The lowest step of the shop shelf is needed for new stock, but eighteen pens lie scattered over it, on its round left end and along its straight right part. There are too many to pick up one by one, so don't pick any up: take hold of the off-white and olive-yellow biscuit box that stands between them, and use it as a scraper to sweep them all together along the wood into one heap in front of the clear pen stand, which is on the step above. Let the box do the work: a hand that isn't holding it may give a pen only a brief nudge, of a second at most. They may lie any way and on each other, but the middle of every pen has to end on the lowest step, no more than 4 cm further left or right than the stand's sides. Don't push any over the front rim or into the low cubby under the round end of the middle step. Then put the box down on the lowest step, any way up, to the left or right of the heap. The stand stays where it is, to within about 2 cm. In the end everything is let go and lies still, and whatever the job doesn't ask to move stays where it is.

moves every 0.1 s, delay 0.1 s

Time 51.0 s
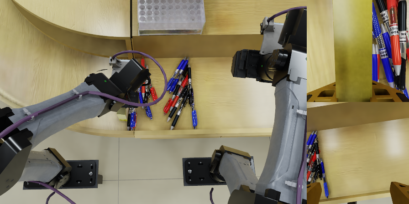C573 R567655322504590543599501490074 L482697317502593537600499497019

L523493511506489502490
L522493511506491502490
L516493511506493502490
L511493511506494502490
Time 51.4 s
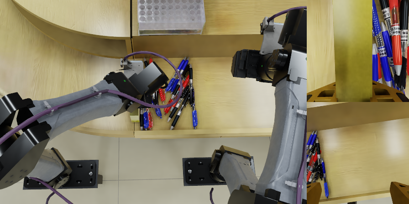C573 R567655322504590543599501490074 L490697317499593536600499503019

L501490511506495502490
L494488512506496503490
L483473512506499503490
L472458511506500503490
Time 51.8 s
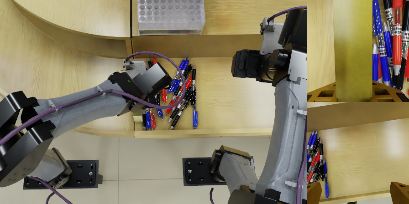C573 R567655322504590543599501490074 L490697316499593536600499505019

L459443511506504502490
L452437510506507502490
L449440508504510503490
L450444506503513505490
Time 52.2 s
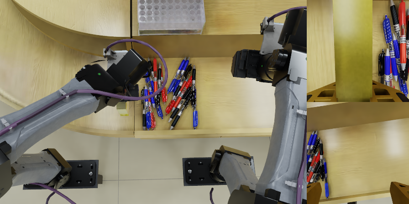C573 R567655322504590543599501490074 L479683318502592539600496503019

L450445505502515505490
L449443504502516505490
L448442503502517504490
L449441502503518504490
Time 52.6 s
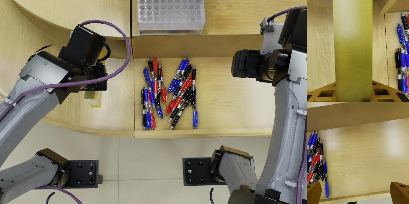C573 R567655322504590543599501490074 L459665321505592540600497495019

L459451500502517504490
L470461499502516504490
L485476498501514503490
L493485499501510503490
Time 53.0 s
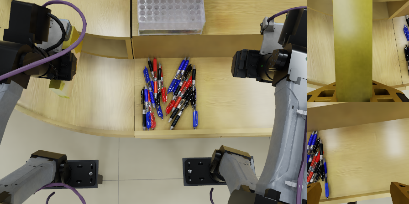C573 R567655322504590543599501490074 L447653321509591539599498484019

L498490502502506503490
L498489505503503502490
L497488507504501502490
L497488508504501502490
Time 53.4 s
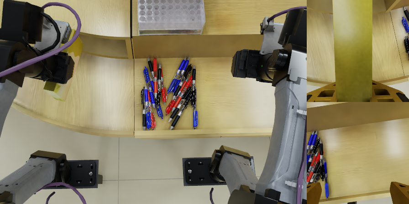C573 R567655322504590543599501490074 L447654319510592537598498478019

L497490508504500502490
L497495506502499502490
L497499504
L497500503
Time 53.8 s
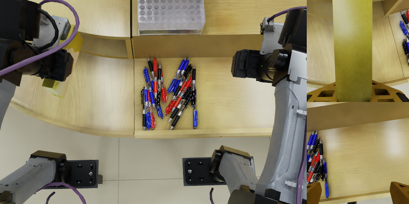C573 R567655322504590543599501490074 L448651321511591539597499477019

L497499502
L497499502
L498499502
L498499501
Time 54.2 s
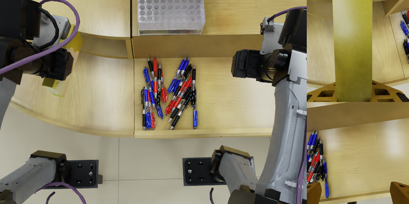C573 R567655322504590543599501490074 L447651321510591539597499477019

hold
hold
hold
hold
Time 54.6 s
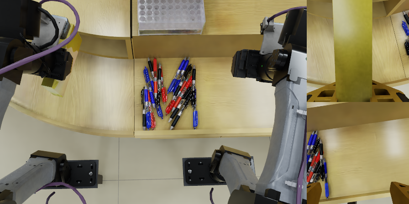C573 R567655322504590543599501490074 L447651321509591540597500478019

L501506501
L502511501
L504526502
L506541501
L505535499
L507533501502499499490
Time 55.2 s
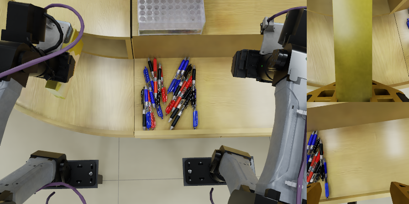C573 R567655322504590543599501490074 L447659321508592537598500478019

L509532504505499499490
L508532502504499499490
L508536501
L508537504504499499490
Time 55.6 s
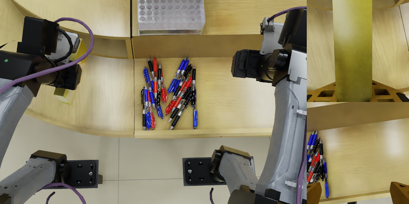C573 R567655322504590543599501490074 L448670321508592538598500479019

L508533503503499499490
L507535502503499499490
L506536504504499499490
L506535502
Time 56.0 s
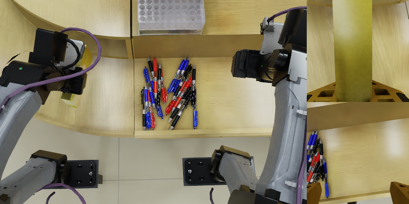C573 R567655322504590543599501490074 L449680322508592539598500480019

L505533501
L505528503
L504528501
L504526498
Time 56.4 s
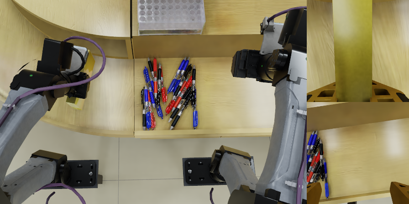C573 R567655322504590543599501490074 L450687323508591540598500481019

L504520498
L504518497
L504517496
L503519494
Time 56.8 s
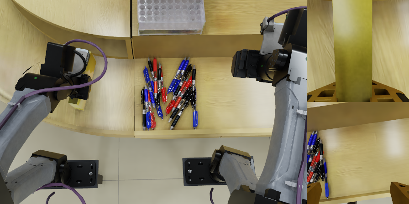C573 R567655322504590543599501490074 L450691324508590542598500481019

L503521493
L503520493
L503518494
L503516494
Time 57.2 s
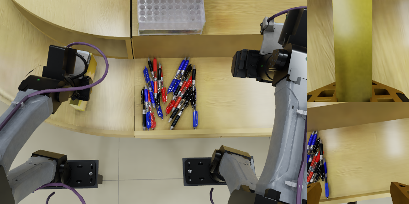C573 R567655322504590543599501490074 L450694324508590542598500481019

L503514493
L503513492
L503513492
L503512492
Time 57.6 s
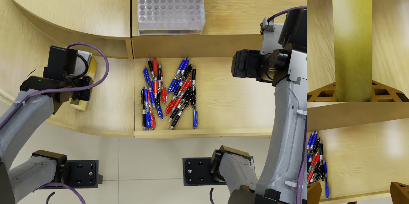C573 R567655322504590543599501490074 L450695324508590543598500481019

L502512491
L502512490497501500490
L502510492
L502506495
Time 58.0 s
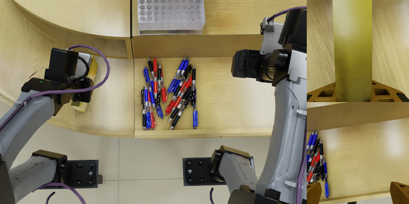C573 R567655322504590543599501490074 L450696323508590542598501481019

L501505495
L501504495
L501504495
L501504495
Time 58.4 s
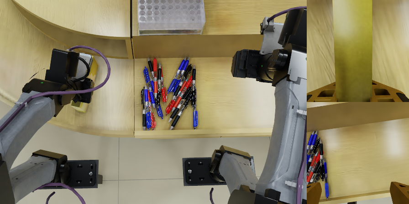C573 R567655322504590543599501490074 L450697323508590542598501480019

L501504496
L500503496
L500503496
L500503496
L500503496
L500503496
L500503496
L500503496
L500503496498500500540
L500503496498500500540
L500501498499500500540
L502491507503500499518
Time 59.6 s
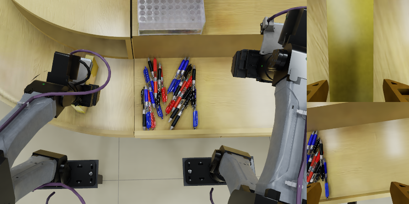C573 R567655322504590543599501490074 L450700320507593537598501481060

L502489511505501499511
L502489511505501499500
L502489511505501499500
L502489511505501500500
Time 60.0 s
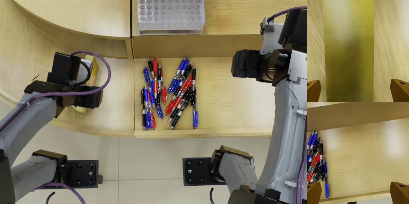C573 R567655322504590543599501490074 L450700319507593537598500481073

L501490510505500500500
L500485508504500500500
L500482505503500500500
L499468501
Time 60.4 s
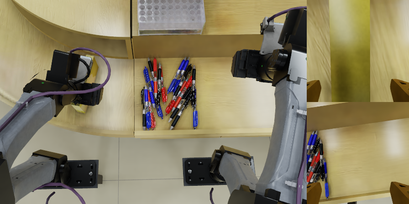C573 R567655322504590543599501490074 L451696322508591541598500481073

L498460495
L497452491
L495452487496500501500
L485460486493501502500
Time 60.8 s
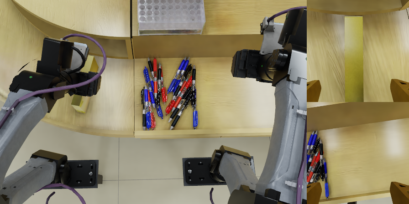C573 R567655322504590543599501490074 L451681325509588546598500481073

L476468486492501502500
L466478490492502502500
L463484493493504502500
L468490496493506501500
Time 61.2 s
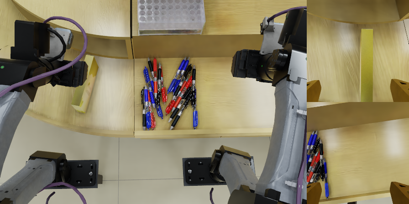C573 R567655322504590543599501490074 L441666326507588547599501484073

L470491500493507501500
L472491502494508500500
L475492502495507499500
L479494502496507499500
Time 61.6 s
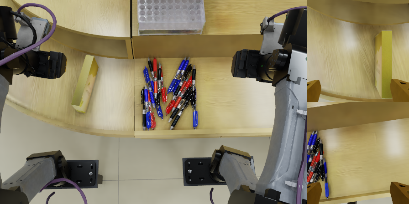C573 R567655322504590543599501490074 L430660328506589546598502482073

L484497501495507498500
L487499501495506498500
L489500500496505498500
L491501499496504498500
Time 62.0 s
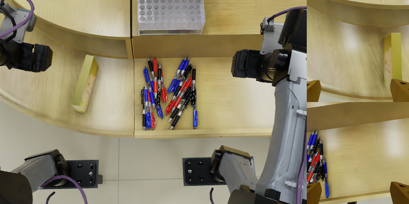C573 R567655322504590543599501490074 L425656330508589545598502478073

L493502498496503498500
L494503499496503498500
L494504499496502498500
L493504500496502498500
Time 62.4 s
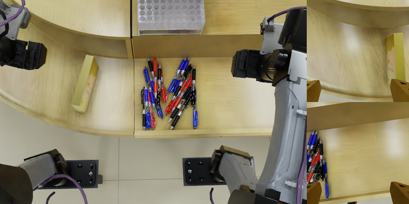C573 R567655322504590543599501490074 L423655331508589545597503477073

L492504500496502497500
L495505499496502497500
L498506498496501497500
L501507497496501497500
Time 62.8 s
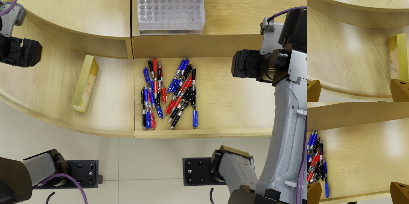C573 R567655322504590543599501490074 L421654332509589545597503476073

L500507497496501498500
L500507498496501498500
L500507498496501498500
L500506498497501498500
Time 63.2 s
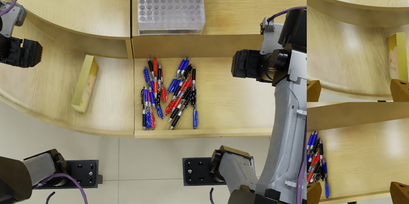C573 R567655322504590543599501490074 L421654332509590543597502475073

L500504498
L500502498
hold
hold
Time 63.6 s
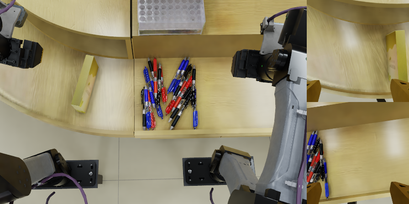C573 R567655322504590543599501490074 L421655331511590542597500475073

hold
hold
hold
hold
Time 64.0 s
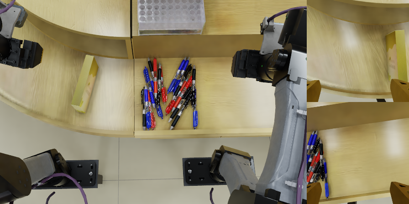C573 R567655322504590543599501490074 L421655331511590542597500475073

hold
hold
hold
hold
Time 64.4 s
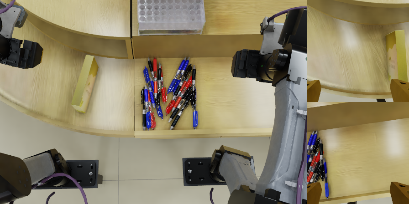C573 R567655322504590543599501490074 L421655331511590542597500475073

hold
hold
hold
hold
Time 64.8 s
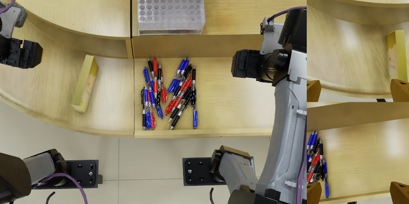C573 R567655322504590543599501490074 L421655331511590542597500475073

done
